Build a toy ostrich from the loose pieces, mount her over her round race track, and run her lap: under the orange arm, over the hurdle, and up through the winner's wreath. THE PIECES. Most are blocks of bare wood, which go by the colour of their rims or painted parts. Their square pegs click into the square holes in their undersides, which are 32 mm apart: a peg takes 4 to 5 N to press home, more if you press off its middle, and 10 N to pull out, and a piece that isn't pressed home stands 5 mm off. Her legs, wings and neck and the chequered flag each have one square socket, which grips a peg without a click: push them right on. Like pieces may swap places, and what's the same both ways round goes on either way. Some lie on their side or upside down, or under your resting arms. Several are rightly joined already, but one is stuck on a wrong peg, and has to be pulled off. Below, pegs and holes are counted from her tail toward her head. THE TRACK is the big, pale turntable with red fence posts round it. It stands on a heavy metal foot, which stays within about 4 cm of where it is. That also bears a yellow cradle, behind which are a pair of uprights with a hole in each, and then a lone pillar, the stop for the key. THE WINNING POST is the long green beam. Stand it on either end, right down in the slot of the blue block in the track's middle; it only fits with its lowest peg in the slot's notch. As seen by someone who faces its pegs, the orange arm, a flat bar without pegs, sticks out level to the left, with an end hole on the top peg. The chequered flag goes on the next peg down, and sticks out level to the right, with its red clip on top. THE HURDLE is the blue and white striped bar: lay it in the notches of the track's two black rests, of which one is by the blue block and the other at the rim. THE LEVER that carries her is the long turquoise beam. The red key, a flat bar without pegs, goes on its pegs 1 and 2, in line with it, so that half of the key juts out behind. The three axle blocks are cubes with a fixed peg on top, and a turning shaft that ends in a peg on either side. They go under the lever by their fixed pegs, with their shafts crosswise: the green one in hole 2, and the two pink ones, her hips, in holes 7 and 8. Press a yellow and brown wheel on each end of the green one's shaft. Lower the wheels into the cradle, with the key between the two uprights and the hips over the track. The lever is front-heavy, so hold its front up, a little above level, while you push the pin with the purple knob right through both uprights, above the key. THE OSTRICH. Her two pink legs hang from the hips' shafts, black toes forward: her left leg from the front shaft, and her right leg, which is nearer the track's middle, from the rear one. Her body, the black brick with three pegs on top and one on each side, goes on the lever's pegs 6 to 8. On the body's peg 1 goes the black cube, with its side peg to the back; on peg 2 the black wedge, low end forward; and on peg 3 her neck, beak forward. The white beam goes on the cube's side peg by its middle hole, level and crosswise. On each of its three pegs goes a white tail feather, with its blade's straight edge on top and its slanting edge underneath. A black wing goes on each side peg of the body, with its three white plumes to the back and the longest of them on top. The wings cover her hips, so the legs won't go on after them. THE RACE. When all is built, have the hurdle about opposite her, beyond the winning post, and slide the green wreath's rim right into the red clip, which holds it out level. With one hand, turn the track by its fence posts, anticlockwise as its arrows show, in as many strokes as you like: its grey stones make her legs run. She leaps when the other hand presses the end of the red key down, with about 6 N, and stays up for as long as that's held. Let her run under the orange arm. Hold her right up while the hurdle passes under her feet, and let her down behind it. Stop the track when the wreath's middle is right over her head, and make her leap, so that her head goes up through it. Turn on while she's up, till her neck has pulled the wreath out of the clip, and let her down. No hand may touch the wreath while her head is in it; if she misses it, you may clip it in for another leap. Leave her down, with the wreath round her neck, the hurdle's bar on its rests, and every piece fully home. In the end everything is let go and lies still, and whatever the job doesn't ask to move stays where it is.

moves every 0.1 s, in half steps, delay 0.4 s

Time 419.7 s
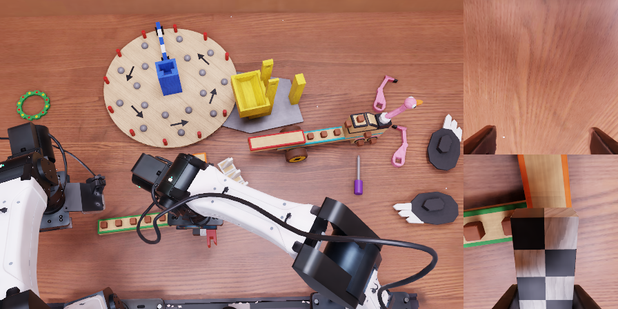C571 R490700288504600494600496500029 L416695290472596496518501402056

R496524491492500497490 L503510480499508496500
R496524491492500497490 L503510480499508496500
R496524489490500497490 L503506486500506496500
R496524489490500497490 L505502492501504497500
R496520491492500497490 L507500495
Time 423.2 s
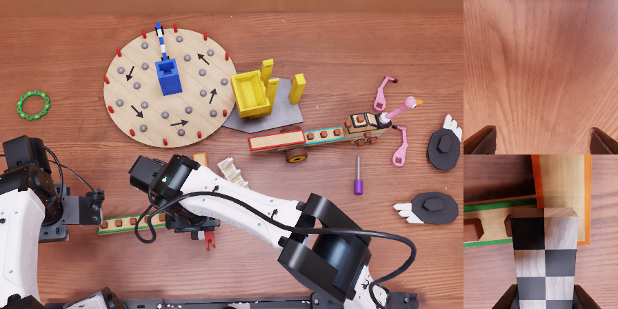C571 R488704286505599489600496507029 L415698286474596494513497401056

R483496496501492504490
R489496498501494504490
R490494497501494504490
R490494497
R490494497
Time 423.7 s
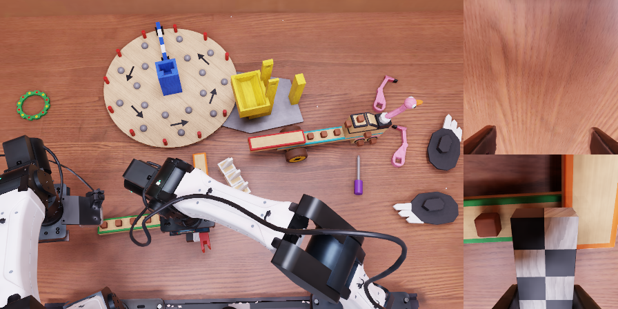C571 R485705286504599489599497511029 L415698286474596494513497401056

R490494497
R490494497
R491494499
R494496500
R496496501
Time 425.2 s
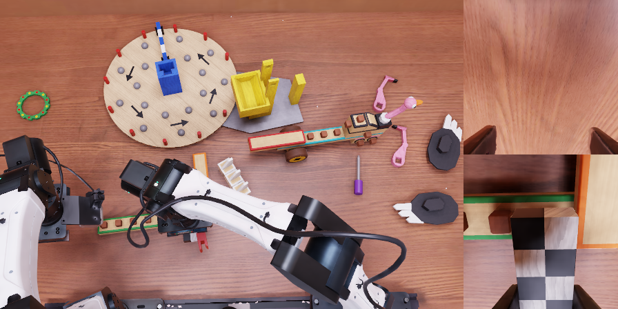C571 R483705285503599489599499514029 L415698286474596494513497401056

R507508502
R505506502
R506506500
R505506502
R507506502
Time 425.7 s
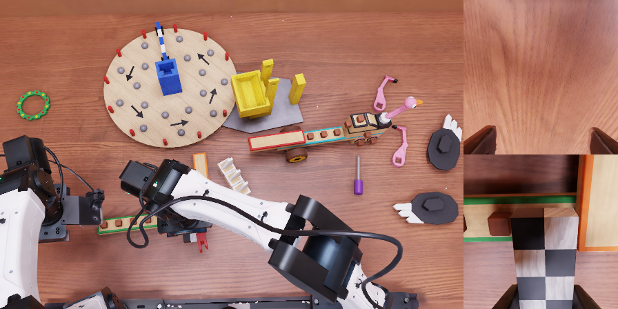C571 R483706285503599489599498514029 L415698286474596494513497401056

R507506502
R507506502
R506506500
R506506500
R505506502
R505504502
R505504502
R505504502
R503504503
R510506503502500495490
R516510503501500491490
R516510503501500491490
R514508503502500493490
R512504504502500493490
R512504504502500495490
R510504505502500495490
R510504505502500495490
R510504505502500495490
R510504505502500495490
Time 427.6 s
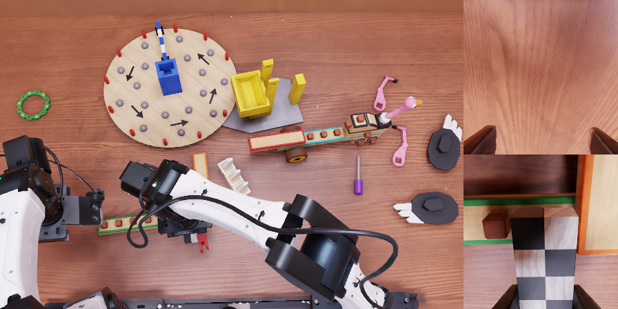C571 R484707285505599488599497514029 L415698286474596494513497401056

R510504505502500495490
R510504505502500495490
R510504505502500495490
R508504503
R505502502
R505502502
R504500500
R504500500
R504500500
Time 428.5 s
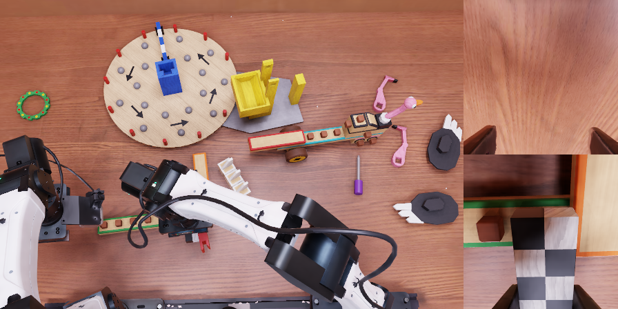C571 R485707285506599489599495514029 L415698286474596494513497401056

R504500500
R504502500
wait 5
R503504501
R503508501
R503510501
R502514499499502496490
R504518499
R504522499
R504518499499500496490
R506518498498500494490
R506518498
R504518499
R504518499
R504518499
R504518499
R504518499
R504514499
hold
hold
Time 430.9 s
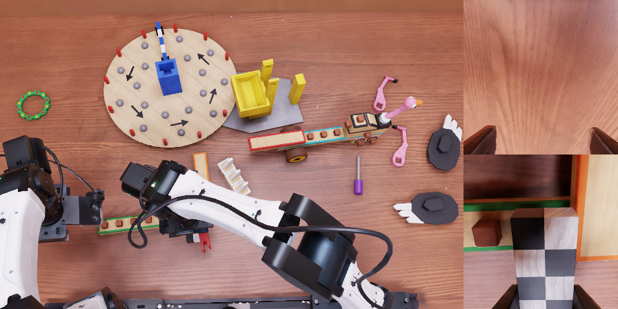C571 R485709285508599489599494514029 L415698286474596494513497401056

hold
hold
R502502499
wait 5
R505510496505500502490
R510520492513500506490
R518528487517500506490
R523534483517500504490
R527538481507500497490
R533540479496500491490
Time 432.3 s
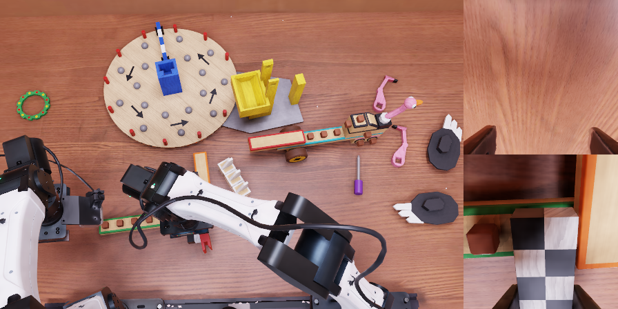C571 R485710285507599492599495514029 L415698286474596494513497401056

R536546476488500485490
R541552472487500482490
R537548473487500483490
R537548473487500483490
R529536481491500488490
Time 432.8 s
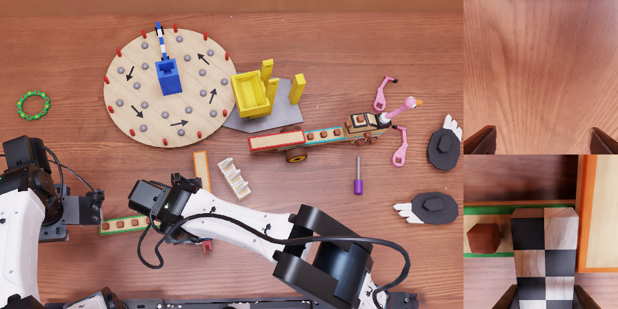C571 R486712285501600501599499514029 L415698286474596494513497401056

R521524488495500491490
R509512495499500496490
R499500503503500501490
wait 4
R499498503500500500523
R497496503500500500523
R497496503500500500519
R493488503
R489484504502500506500
R489482504502500506500
R489482504502500506500
R489482504502500506500
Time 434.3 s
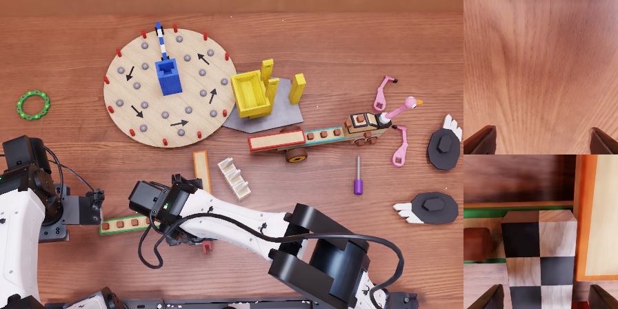C571 R486714284503600501599497514051 L415698286474596494513497401056

R489482504502500506500
R489484504502500506500
R489484504502500506500
R489482504502500506500
R489484504502500506500
R489484504502500506500
R489484504502500506500
R488454502503500507500
R488424502504500509500
R488402524502504516500
R482386548504508526500
R483382558504510533500
R492398569501512536500 L513500501501500497500
R497414572500512539500 L529502502504500494500
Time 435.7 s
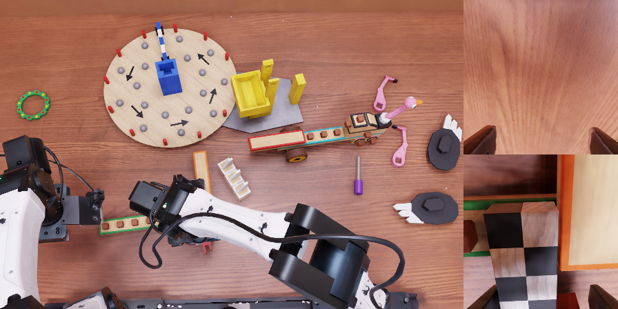C571 R488711284506600500599494514051 L415698286474596494513497401056

R500422575498512541500 L541502502505500492500
R497422578501508542500 L560506501506500487500
R495420577504506544500 L571508501506498483500
R492420576506504545500 L580508498506496481500
R486426552508500538500 L561506496503494484500
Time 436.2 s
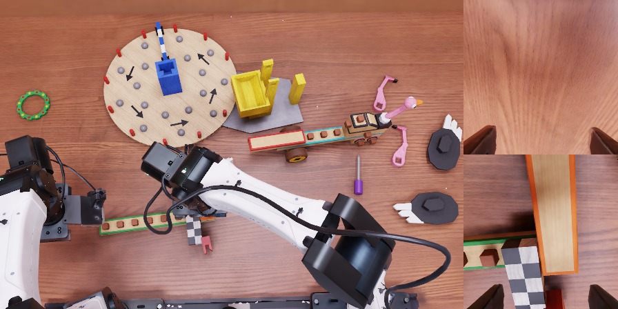C571 R491699299494600501600506502051 L417698287474597496513499401056

R486420554510500537500 L562506496503492484500
R488416564513500540500 L571508495502494482500
R492410582514500544500 L585510494500494478500
R493418560513498536500 L562506494500494483500
R490422559515496535500 L564512493496492482500
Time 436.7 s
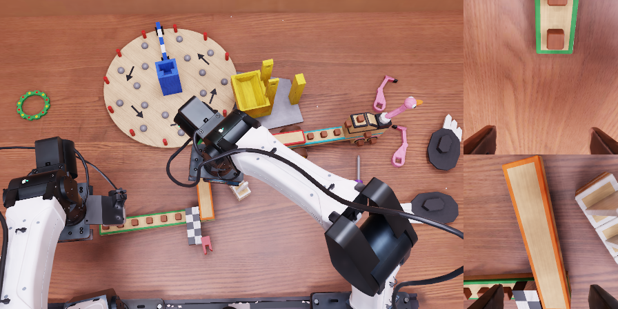C571 R494695312479598502598521494051 L429698288481598501512503401056

R491428566515496535500 L571516490491494482500
R493426577516496537500 L581522489488496481500
R499428588519496538500 L568530487487494483500
R498438586520494535500 L555534486488492485500
R499448582516492532500 L544536488491492488500
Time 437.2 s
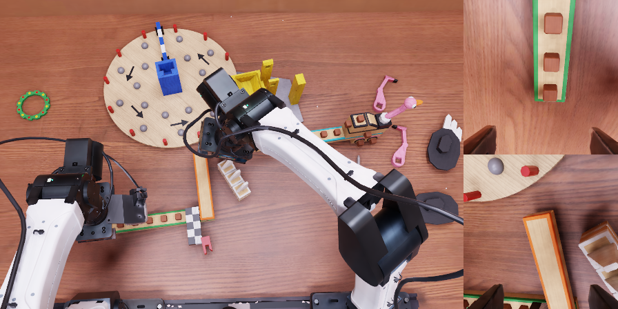C571 R496690325465593508593536492051 L442699289490599503512504401056

R500448579518490532500 L531532492495494491500
R499442582523490532500 L519528495497496493500
R500436579522488530500 L509524496500496494500
R495444555518488525500 L509518495
R494448547517488523500 L506512493
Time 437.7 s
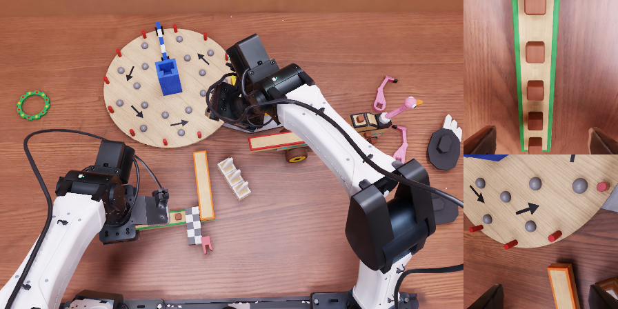C571 R499684344450585519585552494051 L452705287496600498514499401056

R492448541517488522500 L507506495
R493448543518488519500 L507506495
R496448540518490519500 L507506495
R494452530515490516500 L507506495
R492452524515490516500 L507506495
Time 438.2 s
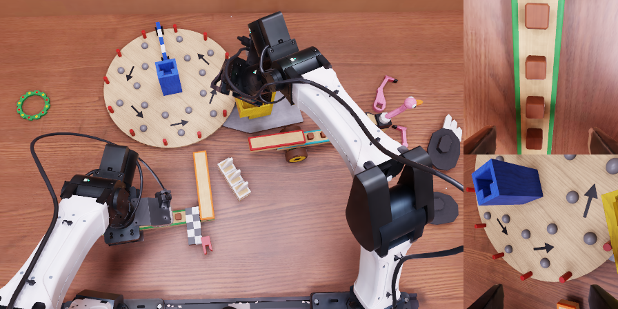C571 R501680356441577525580561500051 L452707288498600500516500401056

R491452521514490514500 L507506495
R491450521514492514500 L505506496
R493448520514492514500 L503504497
R493448520514492514500
R493450520514492514500
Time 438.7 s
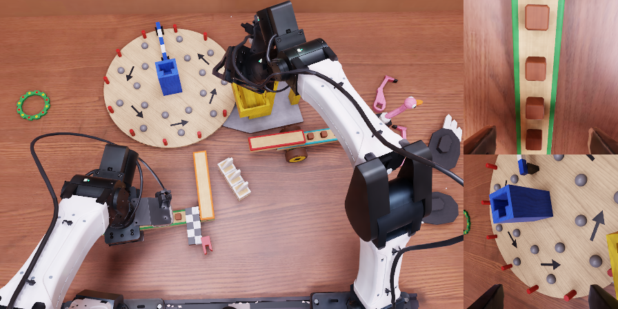C571 R501677361437573528577564505051 L453707287498600499516499401056

R493454515513492512500
R493460509511492511500
R493462509511492511500
R493462509510492509500
R494464507508494510500
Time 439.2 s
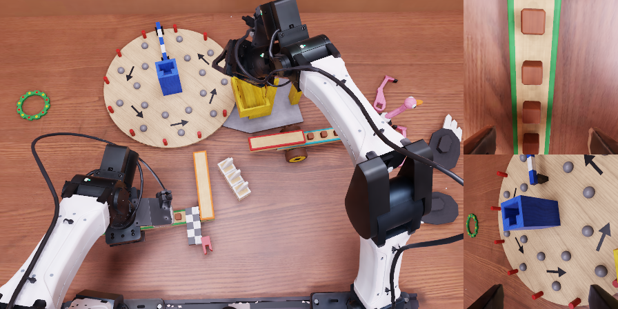C571 R501675364436570530575565508051 L453708287499600499516499401056

R494464507508494510500
R496464506508494510500
R494464507508494510500
R494464507508494510500
R496464506508494510500
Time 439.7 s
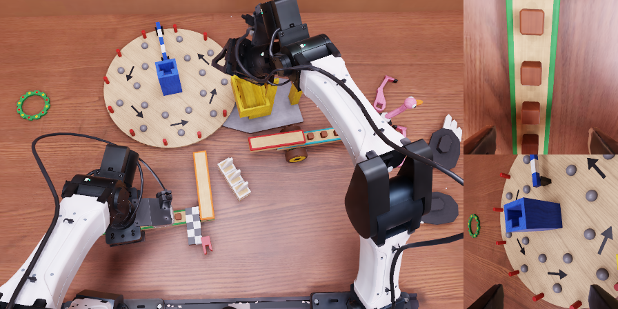C571 R501675364435570531575566509051 L453708287499600498516499401056

R495464504508494510500
R495464504508494510500
R495464504508494510500
R495464504506494511500
R495466504506494511500
R495468504507494508500
R495468504507496506500
R495468504507496506500
R495468504507496506500
R495470504507496506500
R495470504507496506500
R495470504507496506500
R495470504507496506500
R495470504507496506500
R497474503506496504500
R499482503503498503500
R500488500
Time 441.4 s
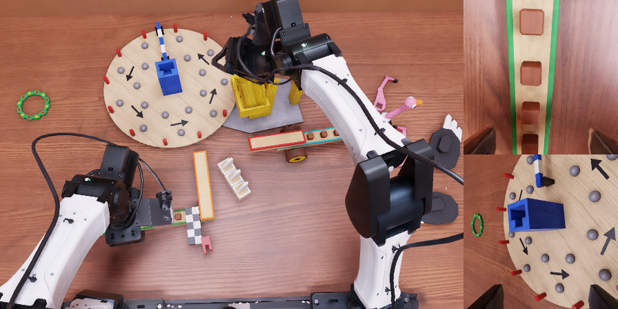C571 R501674364433568530573567510051 L453708287499600498516499401056

R499492498
R499494498
R501494497
R501494497
R499494498
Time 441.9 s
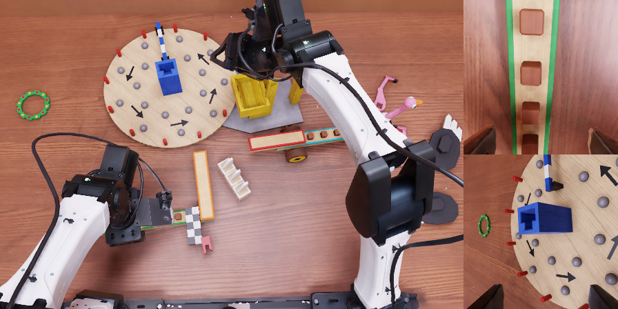C571 R500671365432566531572568513051 L453708287499600498516499401056

R502494499
R502494499
R501494497
R501494497
R501494497
R501494497 L503512507500502500500
R502494499 L507524512502504499500
R502494499 L505522507
R502494499 L504522500
R499494498 L505520502
R499494498 L507522502500506500500
R499496498 L506518500
R499496498 L506516498
R499494498 L504516499
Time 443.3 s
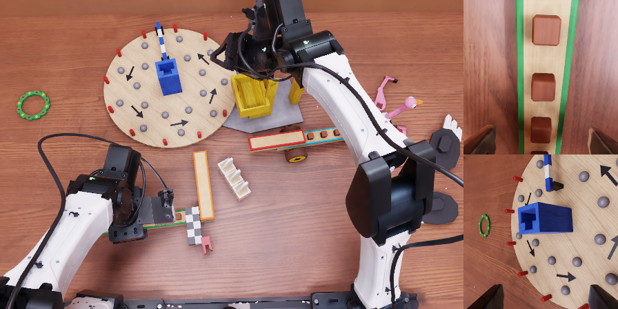C571 R500671365432566531572568513051 L453712289499600500516500401056

R499496498 L504516499
R499496498 L504516499
R499496498 L504510499
R499496498 L504504499
R499496498
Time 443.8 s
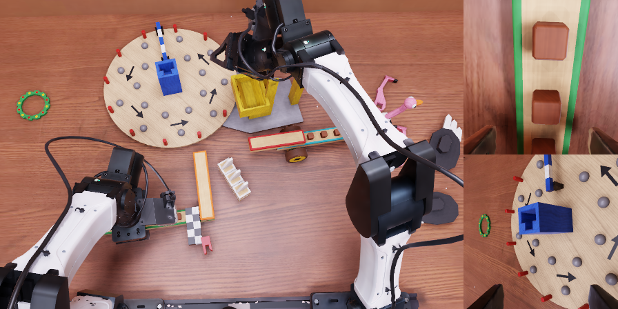C571 R500671365432566531572568513051 L454716289499600500515500401056

R499496498
R499496498
R499496498 L504500500
R499496498
R499496498
R500496500
R500494500
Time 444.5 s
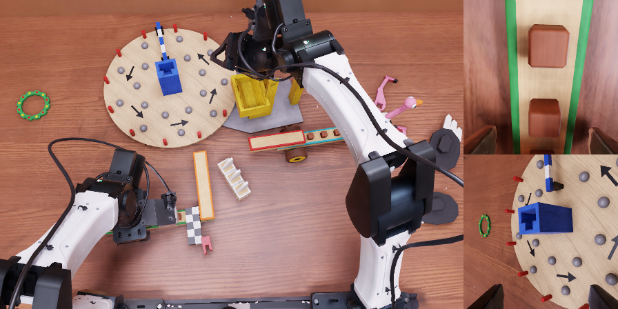C571 R500671365432566531572568513051 L454718289499600500515500401056

R500496500
hold
hold
hold
L500500500500500500460
L500500500500500500460
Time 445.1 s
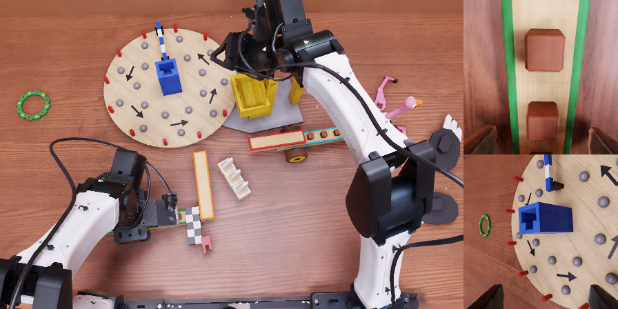C571 R500671365432566531572568513051 L454718289499600500514500401056

L500500500500500500466
L500500500500500500470
L500500500500500500470
L500500500500500500470
hold
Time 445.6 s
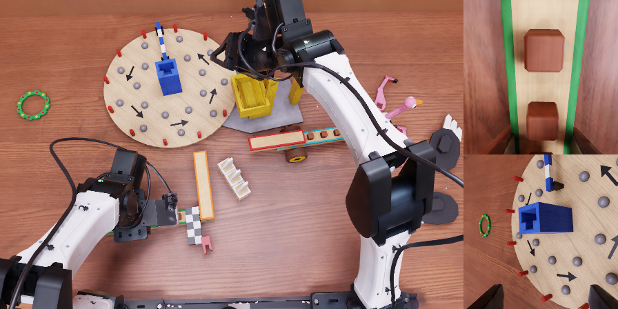C571 R500671365432566531572568513051 L454718289499600500513500401031

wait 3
L502462512506500500490
L502426523512500498490
L506386549527492498490
L510360584544486498490
L509360593549478501490
L506368590549470501490
L503376587549464499490
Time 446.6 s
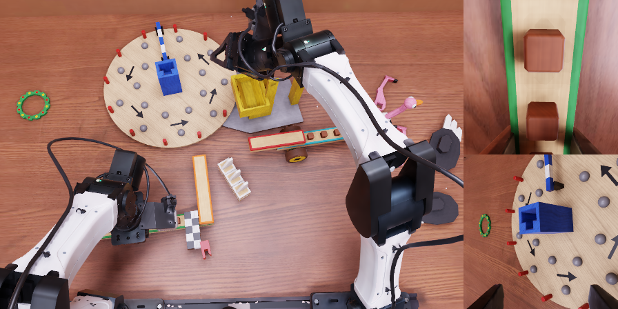C571 R500671365432566531572568513051 L454711289499600499513499401031

L499374584550460496490
L499372584551460494490
L499370582552460491490
L498370584553458488490
L497368582553458487490
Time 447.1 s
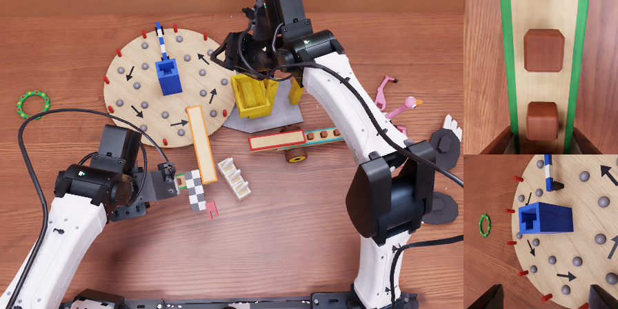C571 R500671365432566531572568513051 L457690304498596527525526407031

L496374581550458485490
L496380581549458482490
L496394581546458480490
L495406579545460479490
L495424572543460477490
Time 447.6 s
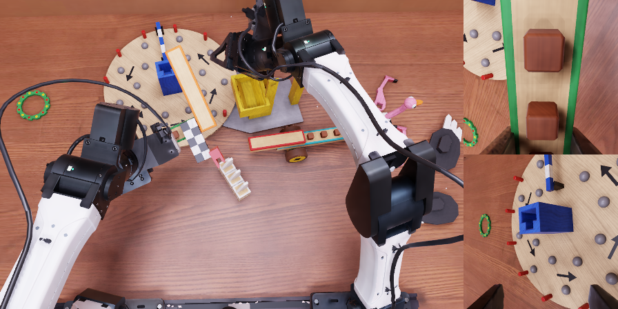C571 R500671365432566531572568513051 L459671319496586552545548424031

L494434569542460476490
L493444567541460474490
L492456563541462474490
L490472557539462473490
L487490552534464472490
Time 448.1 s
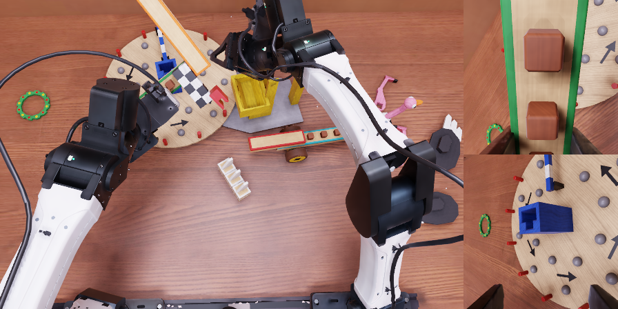C571 R500671365432566531572568513051 L461659337494568573566558452031

L487500552534464470490
L488502554535466468490
L487502552534466466490
L487504550534468466490
L487502550533468464490
